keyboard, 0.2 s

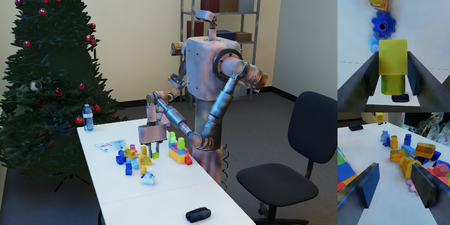R -81 831 1897, -18 41 -89, -98 1 20, 42. L -74 802 1571, 5 99 -11, 90 0 44, 30. Camera 945, 0 34 94, 100 0 0

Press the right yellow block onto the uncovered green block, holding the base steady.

R> a23 r1 w4 i3 e11 x1 L> d11 r6 w16 k4 q7 l2 x14
